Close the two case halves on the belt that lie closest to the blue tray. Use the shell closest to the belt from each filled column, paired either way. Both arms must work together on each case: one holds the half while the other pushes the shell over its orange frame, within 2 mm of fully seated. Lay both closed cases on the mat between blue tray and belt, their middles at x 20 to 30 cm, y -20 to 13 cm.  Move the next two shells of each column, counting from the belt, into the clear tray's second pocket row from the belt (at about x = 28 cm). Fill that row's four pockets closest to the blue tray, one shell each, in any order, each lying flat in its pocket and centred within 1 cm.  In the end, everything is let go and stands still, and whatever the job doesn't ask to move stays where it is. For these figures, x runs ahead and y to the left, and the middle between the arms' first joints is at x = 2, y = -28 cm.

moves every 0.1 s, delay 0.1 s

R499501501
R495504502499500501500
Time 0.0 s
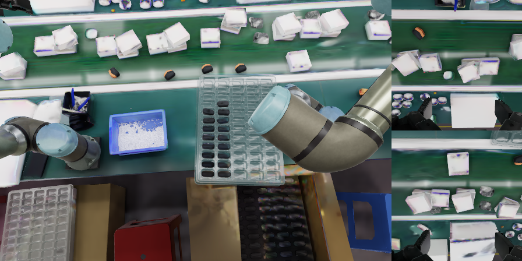C572 R622653419494588548400497493088 L352653403496588547400499494088

R489508505498500503500
R482513507497501505500
R476517509496501506500
R469521510494502506500
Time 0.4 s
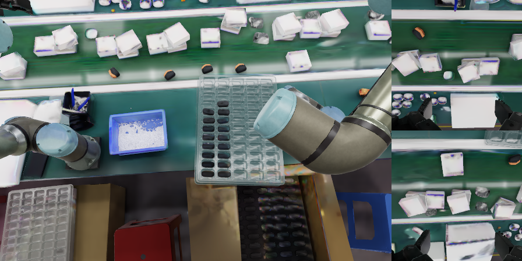C572 R616657421490589545400492495088 L352653403496588547400499494088

R463525511493502506500
R456529510492502507500
R449533508491502507500
R443536504490502507500
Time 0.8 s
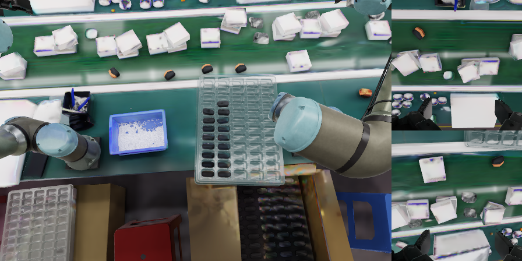C572 R601667425483592537401483498088 L352653403496588547400499494088

R437539500489503505500
R433542495488503504500
R428544489488504503500
R426546481488504502500
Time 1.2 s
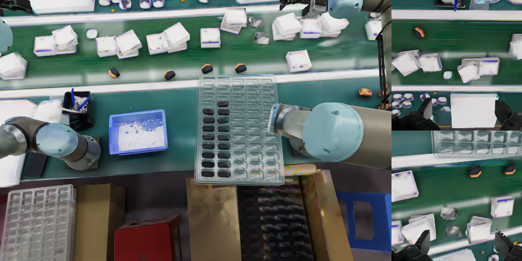C572 R573684423479595522403477506088 L352653403496588547400499494088

R425547473488504500500
R426548466489504498500
R428548458490504497500
R432548452491504496500
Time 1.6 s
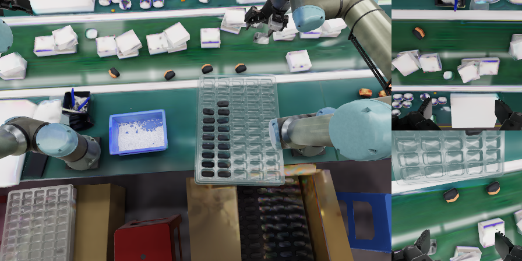C572 R549699413481598511403480513088 L352653403496588547400499494088

R437547446492504495500
R443546442493504495500
R450544438494504494500
R457542438495504494500
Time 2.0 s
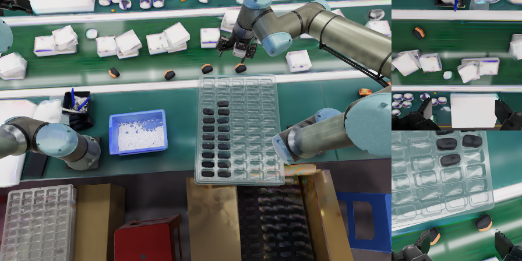C572 R527716392487599502403487520088 L352653403496588547400499494088

R464539438497503494500
R471535441498503494500
R478532444499503495500
R483528450500503495500
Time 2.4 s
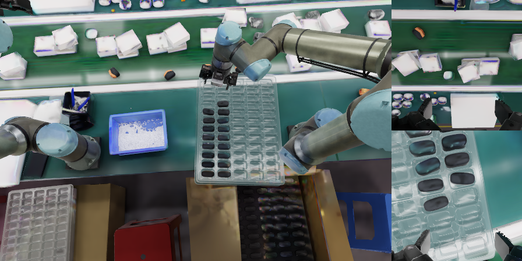C572 R515730370495600499403496524088 L352653403496588547400499494088

R488524457500502496500
R491519466500501496500
R495514475
R497508485
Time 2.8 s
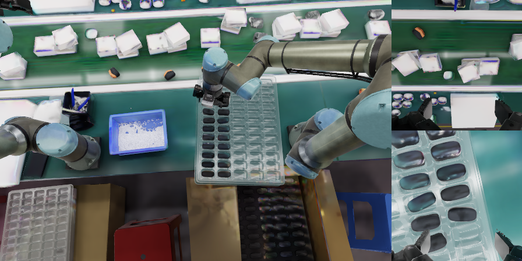C572 R511737357500600500403500526088 L352653403496588547400499494088

R499504493
R500501498
hold
hold
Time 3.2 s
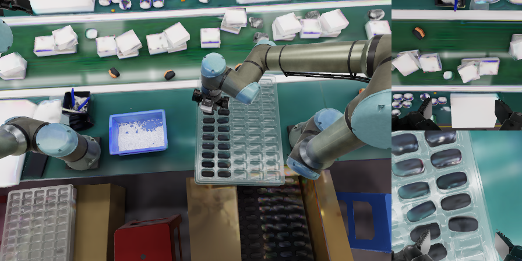C572 R511738355500600500403500526088 L352653403496588547400499494088

hold
L506509507498503501500
L522535523494510503500
L545573541488521505500
L565609548482531507500
L576635539479537508500
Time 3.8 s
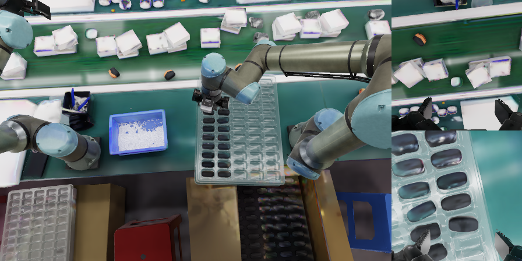C572 R511738355500600500403500526088 L366675415500593536402494517088

L551592519486525506500
L548596504486525505500
L548606491485529505500
L541593490486525504500
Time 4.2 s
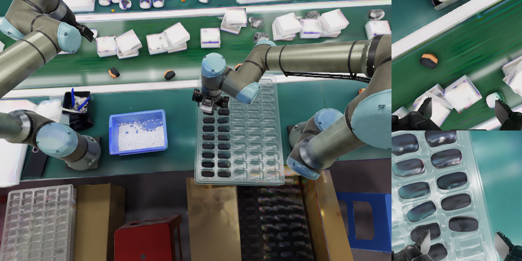C572 R511738355500600500403500526088 L387716419502599515416493553088

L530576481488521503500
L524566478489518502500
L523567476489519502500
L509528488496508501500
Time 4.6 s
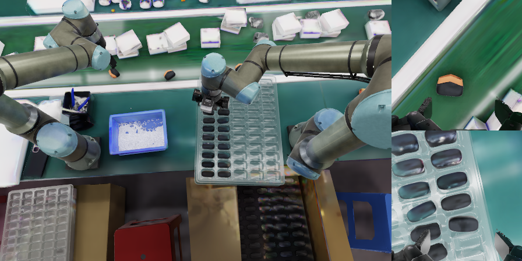C572 R511738355500600500403500526088 L396743411500600501432500574088

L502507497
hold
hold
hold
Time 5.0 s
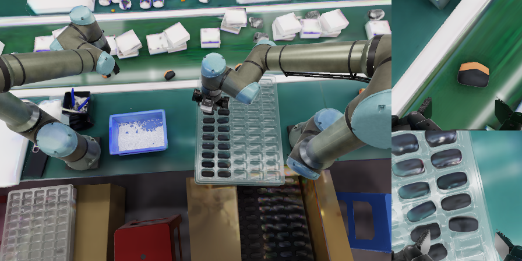C572 R511738355500600500403500526088 L397744411500600500433500575088

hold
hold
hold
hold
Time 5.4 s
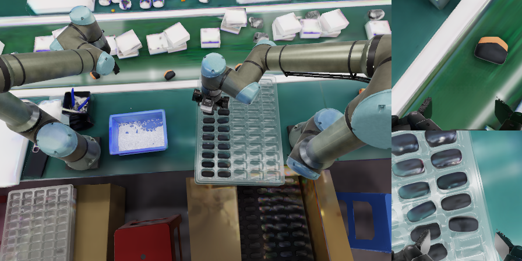C572 R511738355500600500403500526088 L397744411500600500433500575088

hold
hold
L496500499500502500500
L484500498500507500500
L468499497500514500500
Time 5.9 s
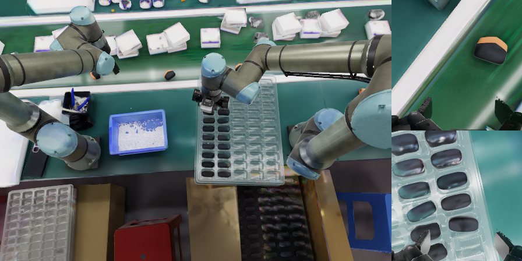C572 R511738355500600500403500526088 L395745410500600500436500577088

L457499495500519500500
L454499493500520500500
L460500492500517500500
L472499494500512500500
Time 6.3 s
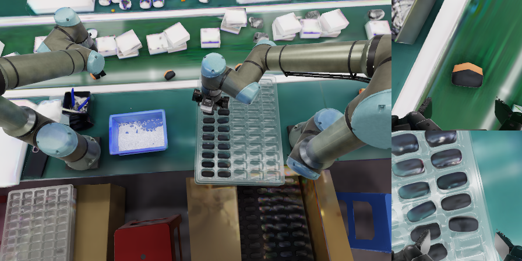C572 R511738355500600500403500526088 L380745408500600500456500590088

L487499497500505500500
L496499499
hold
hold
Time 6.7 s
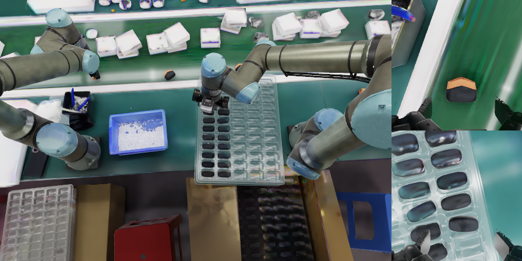C572 R511738355500600500403500526088 L377745408500600500460500592088

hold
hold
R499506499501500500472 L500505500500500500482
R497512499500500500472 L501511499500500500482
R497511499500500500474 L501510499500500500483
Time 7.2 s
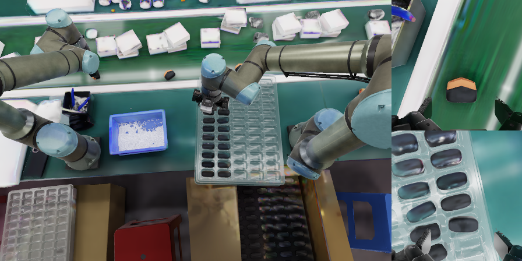C572 R510740355500600500403500526068 L376746408500600500460500591074

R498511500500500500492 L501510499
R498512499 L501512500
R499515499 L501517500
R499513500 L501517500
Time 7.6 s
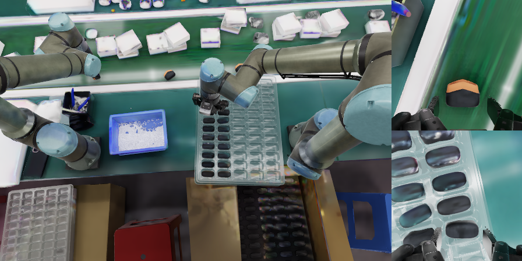C572 R509744354500600500403500526060 L377750407500600500460500591070

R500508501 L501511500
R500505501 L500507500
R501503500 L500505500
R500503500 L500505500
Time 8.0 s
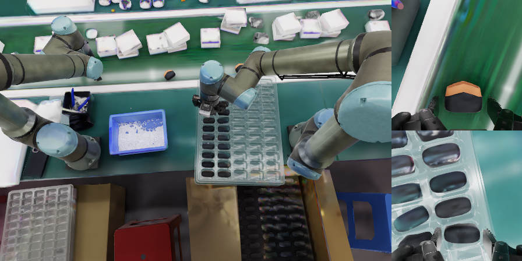C572 R509746354500600500403500526060 L377753408500600500460500591070

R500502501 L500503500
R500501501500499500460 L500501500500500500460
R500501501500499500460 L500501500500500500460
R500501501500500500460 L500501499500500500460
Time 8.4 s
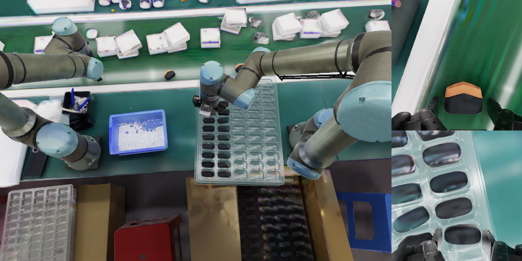C572 R510746354500600500403500525051 L377754408500600500460500591056

R500501501500500500460 L500501500500500500460
R500497501500500500460 L500497499499500500460
R500494500500500500460 L500494499499500500460
R500490500 L501488499500500500460
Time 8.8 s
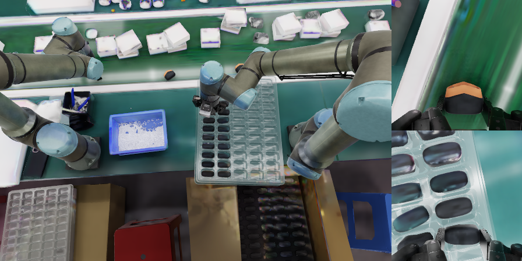C572 R510746354500600500403500525051 L376753407499600499459500591053

R499488500 L502484501
R499487500 L502482501
R499487500 L501482502
R499487500 L501482501
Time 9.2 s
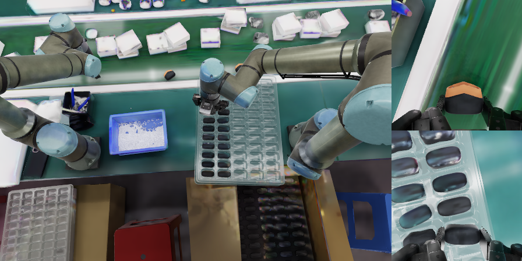C572 R510742354500600500403500526051 L377748407500600500459500591053

R499487500 L501482501
R499488500 L500483501
R499492500 L501489502
R499496500 L501495501
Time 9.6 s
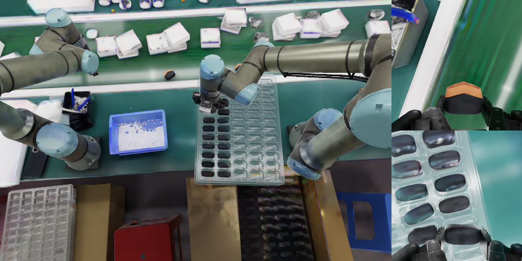C572 R510738354500600500403500526051 L377742407500600500459500591053

hold
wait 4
R499499502500502501490 L506499499500496499490
R498499503499504502490 L512499498500492497490
R497499505499505503490 L516500496500489496490
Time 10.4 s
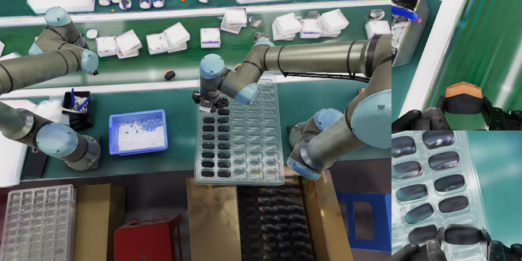C572 R509737355499600500404499528051 L379742407501600500455500589053

R498500505499505503490 L517501495499488496490
R498499505500505503490 L517500495499488496490
R498499504500505503490 L515500496499490497490
R498499504500505503490 L514500496500490497490
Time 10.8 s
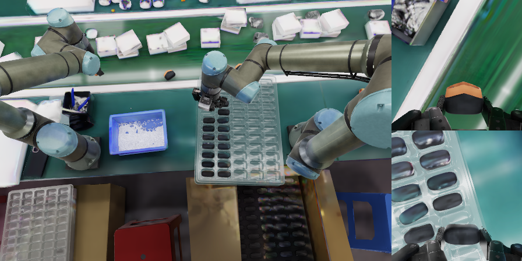C572 R508737357495600500406495534051 L384742405505600500443503582053

R498500504499505503490 L515500495500489497490
R497500505499506503490 L517500495499488496490
R498500504499505503490 L515500495499490496490
R498500504499505503490 L515500496499490496490
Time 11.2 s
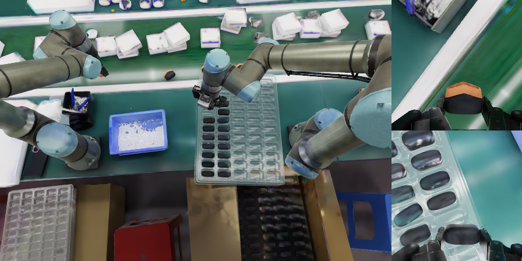C572 R507736358491600500409492540051 L390742404509600501432506573053

R498500504499505503490 L515501495499489497490
R497499505499505503490 L517500495499488497490
R498499504499504503490 L514500495499490497490
R498499504499505503490 L515500496498490496490
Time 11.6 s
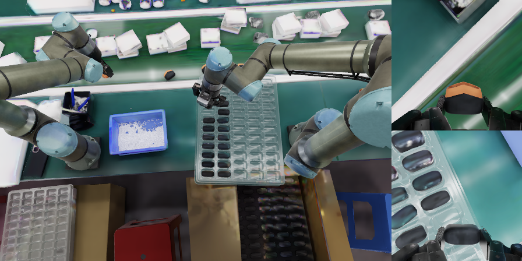C572 R506736360487599499412488546051 L395742402513599501422510562053

R498500505499505503490 L515500496498490496490
R498500505499506503490 L517501495498488496490
R498500504499504503490 L514501495499490497490
R498499504499505503490 L515500495498490497490
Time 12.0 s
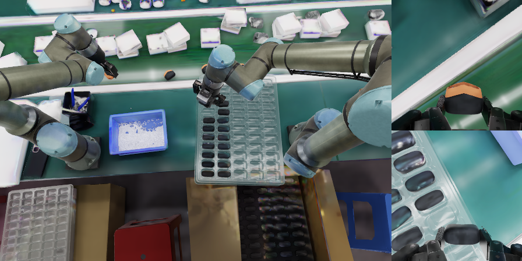C572 R505736361483599499415486551051 L400742401517599501415514551053

R498499505499505503490 L515499495498490496490
R498499505499506503490 L517500495497489496490
R498500504499504503490 L514500496498490497490
R498500504498504503490 L515500496498490497490
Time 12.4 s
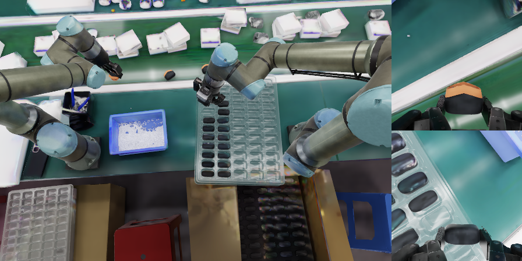C572 R504735363479598499419483556051 L405742400521598501410518540053

R498500504498505503490 L515501495498489496490
R497499505498506503490 L517500495497489496490
R498499504499505503490 L514501495497490497490
R498499504499504503490 L514500495497491497490
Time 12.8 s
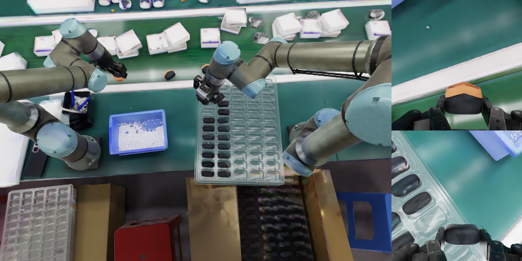C572 R503735364475597498423481561051 L411742398524597502406523526053

R498500504499505503490 L515501495497490496490
R497500505498505503490 L517501495497489496490
R498500504498505503490 L515501496497490497490
R498500504498504503490 L514500495497490497490
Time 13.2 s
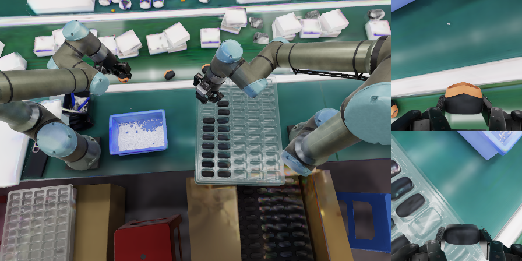C572 R502734366471596498428480566051 L416742397528596502405528513053

R498500504498505503490 L515501495496490496490
R498500505498505503490 L516501494496489496490
R498500504498505502490 L514501495496491497490
R498501504498504502490 L514500495496490497490
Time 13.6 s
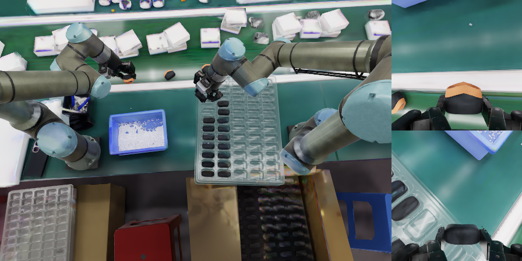C572 R501733368468595498433478571051 L422742395532595502405532498053

R498500504498505503490 L515501495496490496490
R497500506498505504490 L517501495496489496490
R498500504498505503490 L514501495496491497490
R498500504498504502490 L514500495496491497490
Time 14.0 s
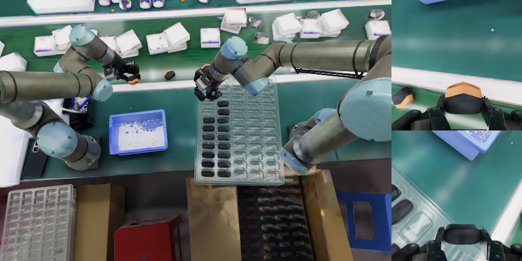C572 R500733369464593498438477575051 L427742394536593502408536485053

R498500504498505502490 L514501495496490496490
R498500505497505503490 L516501495496489496490
R498500504497505503490 L514501495496490497490
R498500504497504503490 L515501495495491497490
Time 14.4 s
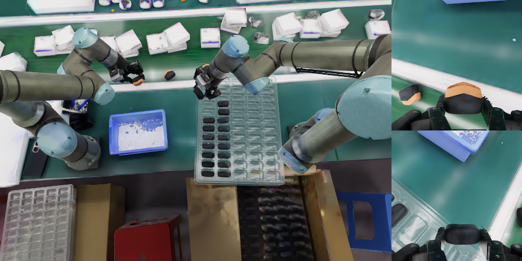C572 R499732371460592498443478579051 L432742392540592503412539472053

R498500504498504503490 L515501495495491497490
R498500504498505503490 L516501495495490496490
R498501503498505502490 L514500495496491496490
R498500504497505502490 L514501495495491496490
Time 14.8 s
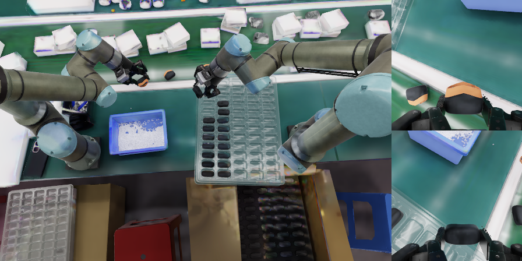C572 R498732372457590498449477583051 L437742391543590503418541459053

R498500504497504503490 L515501495495490497490
R497499505497504504490 L516501495494489497490
R498500503498504503490 L514501495495491497490
R498499503497504502490 L513501496495491497490
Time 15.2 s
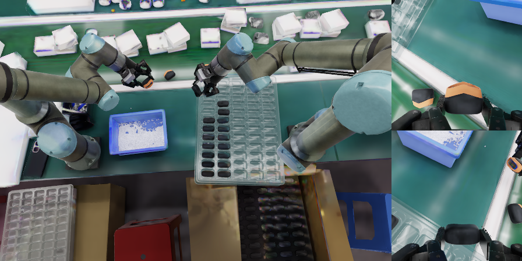C572 R497731374453588497454478586051 L443742389546589503426541447053

R498499503497505502490 L515500495495491496490
R497498504497505503490 L516500495494490496490
R497498504498504503490 L513501495495492497490
R498499503497504503490 L514501495494492497490
